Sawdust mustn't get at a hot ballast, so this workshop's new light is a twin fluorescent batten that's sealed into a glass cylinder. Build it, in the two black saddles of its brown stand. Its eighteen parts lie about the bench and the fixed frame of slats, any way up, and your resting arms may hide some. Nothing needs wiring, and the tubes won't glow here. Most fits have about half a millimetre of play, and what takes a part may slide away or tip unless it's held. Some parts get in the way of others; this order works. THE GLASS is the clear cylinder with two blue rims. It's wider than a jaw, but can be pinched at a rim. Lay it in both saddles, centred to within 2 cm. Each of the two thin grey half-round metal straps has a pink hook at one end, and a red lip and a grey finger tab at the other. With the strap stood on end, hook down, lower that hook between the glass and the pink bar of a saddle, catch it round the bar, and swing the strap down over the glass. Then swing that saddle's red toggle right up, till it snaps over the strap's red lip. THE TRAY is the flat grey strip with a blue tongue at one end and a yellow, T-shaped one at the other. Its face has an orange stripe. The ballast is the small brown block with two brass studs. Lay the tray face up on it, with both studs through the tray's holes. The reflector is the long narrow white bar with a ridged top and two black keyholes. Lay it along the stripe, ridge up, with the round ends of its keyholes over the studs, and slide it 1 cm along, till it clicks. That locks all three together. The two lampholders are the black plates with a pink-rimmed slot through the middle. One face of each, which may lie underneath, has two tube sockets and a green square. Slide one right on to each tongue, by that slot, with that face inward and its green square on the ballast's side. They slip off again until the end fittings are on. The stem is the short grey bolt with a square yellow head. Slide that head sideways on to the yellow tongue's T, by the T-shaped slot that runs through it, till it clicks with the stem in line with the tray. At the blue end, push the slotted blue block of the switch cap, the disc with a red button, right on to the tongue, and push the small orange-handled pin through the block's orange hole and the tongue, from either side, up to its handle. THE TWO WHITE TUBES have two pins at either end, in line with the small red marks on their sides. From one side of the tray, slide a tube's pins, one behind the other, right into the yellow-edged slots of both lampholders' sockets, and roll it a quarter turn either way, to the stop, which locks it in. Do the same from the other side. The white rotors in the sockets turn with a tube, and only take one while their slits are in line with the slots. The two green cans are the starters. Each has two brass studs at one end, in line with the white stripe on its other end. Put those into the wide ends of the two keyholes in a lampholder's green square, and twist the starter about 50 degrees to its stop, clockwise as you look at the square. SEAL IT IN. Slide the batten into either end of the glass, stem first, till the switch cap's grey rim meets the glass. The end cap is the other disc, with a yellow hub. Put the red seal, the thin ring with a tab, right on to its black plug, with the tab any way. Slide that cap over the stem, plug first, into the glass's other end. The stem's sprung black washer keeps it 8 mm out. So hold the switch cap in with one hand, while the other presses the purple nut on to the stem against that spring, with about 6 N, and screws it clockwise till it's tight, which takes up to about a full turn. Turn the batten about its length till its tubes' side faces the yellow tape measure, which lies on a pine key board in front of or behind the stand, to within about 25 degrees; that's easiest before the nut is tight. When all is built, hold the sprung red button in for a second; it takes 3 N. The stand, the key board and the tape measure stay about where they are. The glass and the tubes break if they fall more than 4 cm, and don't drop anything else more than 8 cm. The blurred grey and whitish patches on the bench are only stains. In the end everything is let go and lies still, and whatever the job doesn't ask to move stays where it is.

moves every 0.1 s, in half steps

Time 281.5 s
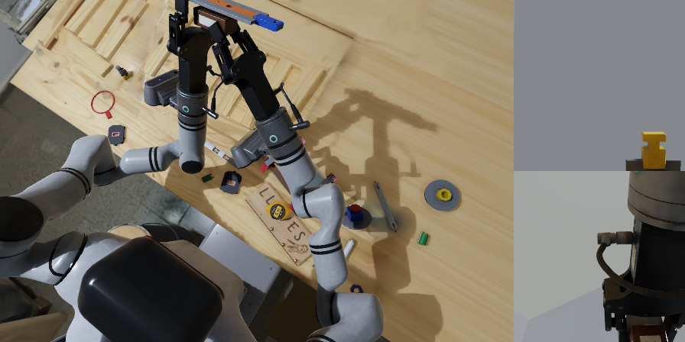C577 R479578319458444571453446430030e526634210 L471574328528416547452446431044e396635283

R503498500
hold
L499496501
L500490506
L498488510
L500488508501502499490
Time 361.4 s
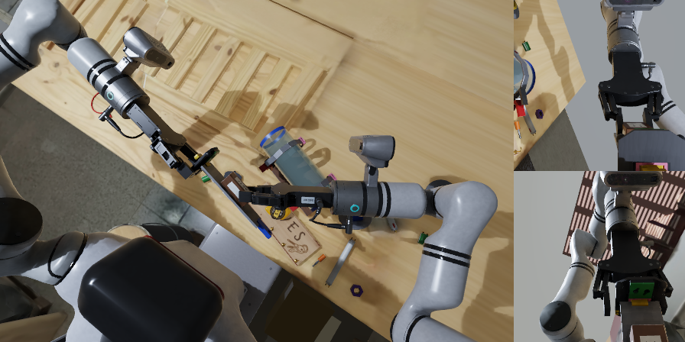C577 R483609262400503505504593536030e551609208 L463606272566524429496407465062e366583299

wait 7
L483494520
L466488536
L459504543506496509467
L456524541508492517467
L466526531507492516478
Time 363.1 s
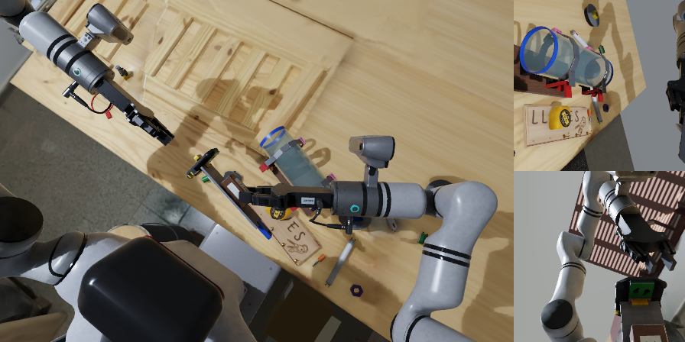C577 R483609262400503505504593536030e551609208 L445616291566549443525414456029e361573294

L460536536508488520500
L462534535510488518500e487490487
L456540541510486521500
L460534536510486518500
L462534535510486518500
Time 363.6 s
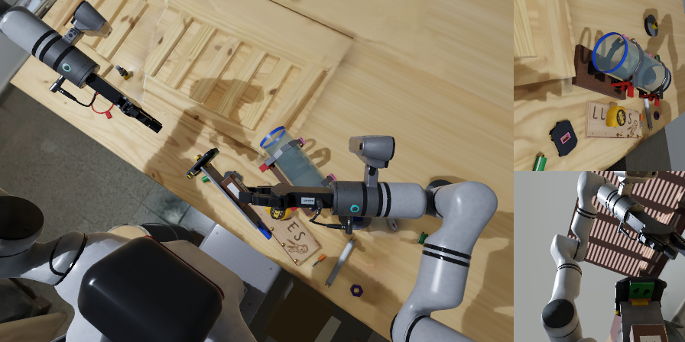C577 R483609262400503505504593536030e551609208 L435624300563563454543423453029e359569291

L457538539511484520500
L460536536510486518500
L459536535510486518500
L456538538511484520500
L459534535510484518500
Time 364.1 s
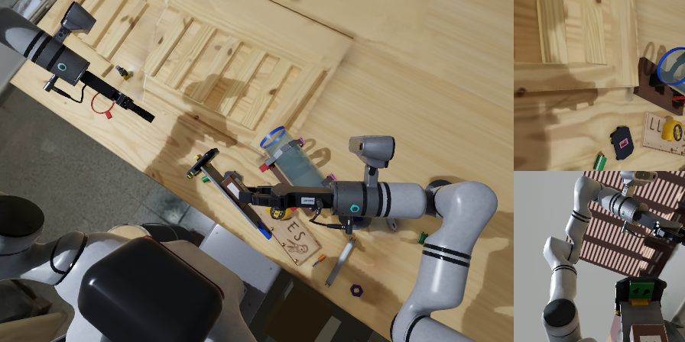C577 R483609262400503505504593536030e551609208 L424634311556578471563437454029e357564287

L459534535511484517500
L456538538513484518500
L459534535510484516500
L462534535511484514500
L456540538513482516500
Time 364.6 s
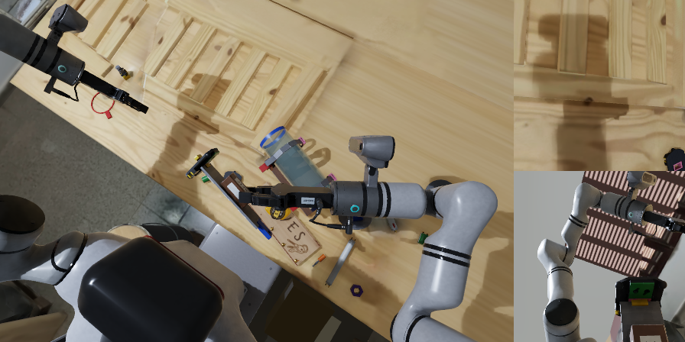C577 R483609262400503505504593536030e551609208 L414643321547587487578452459029e355560283

L457534534511484514500
L457534534513484516500
L456538538514482517500e493500490
L459534535511484514500e493504493
L460534534511486511500
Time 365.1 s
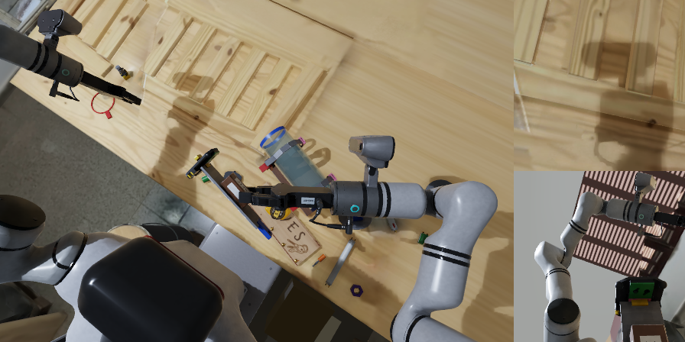C577 R483609262400503505504593536030e551609208 L403652330536593504589467468029e354559281

L457538536514482514500
L460534534513484513500
L460532534513486513500
L457536539515482513500
L464532532514486511500
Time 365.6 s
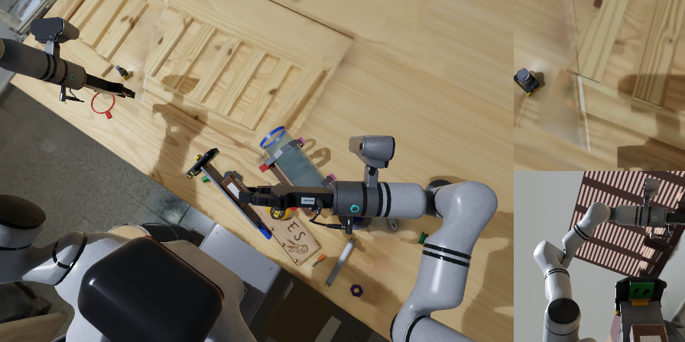C577 R483609262400503505504593536030e551609208 L391661340523595521596481481029e354558280

L464532535514486511500
L461536538515484510500
L469532534514488509500
L469532534515488510500
L470532538517486509500
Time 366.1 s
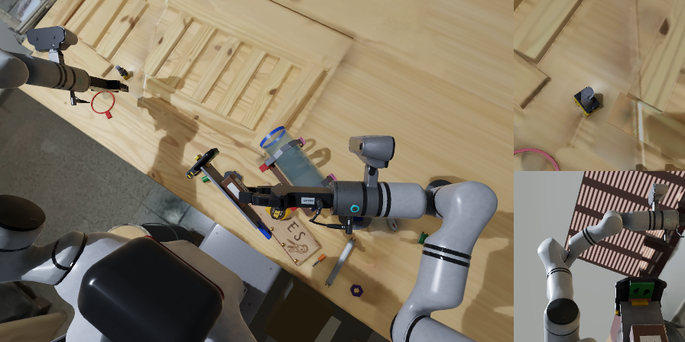C577 R483609262400503505504593536030e551609208 L380670350509593536600492497029e354561282

L474530534514490509500
L490518518508498506500
L493514515507500504500
L489516517508494503500e493522504
L487516515507494504500e491524503
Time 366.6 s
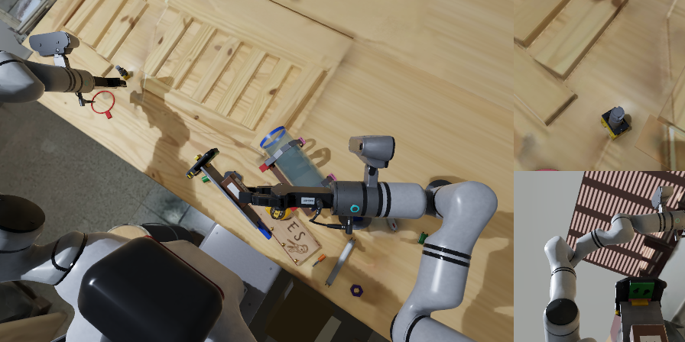C577 R483609262400503505504593536030e551609208 L375674356501589545600497504029e354565285

L487516510504498504500
L490514507504498501500
L493510507504496501500
L494510506503498503500
L496510507503500503500
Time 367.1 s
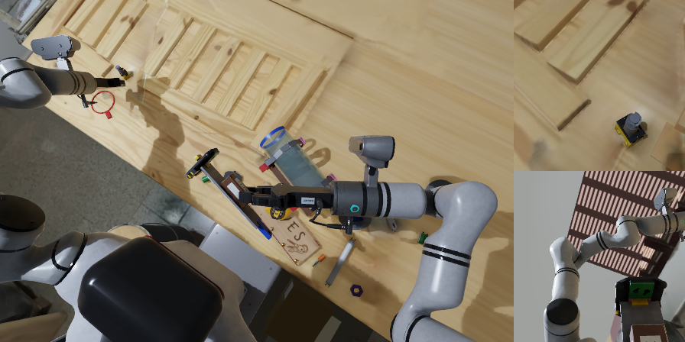C577 R483609262400503505504593536030e551609208 L372677358498588548600499507029e353568285

L496508507504498501500
L494508506
L499506499
hold
L501502499
